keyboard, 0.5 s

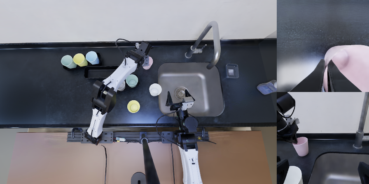R 201 696 158, -13 9 99, 99 7 12, 94. L 11 800 396, 11 90 42, 99 -11 -4, 6. Camera 875, -1 97 23, 100 2 0

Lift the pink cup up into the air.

R> a58 r35 w37 k22 q20 j28 L> d2 r24 s3 l5 x6
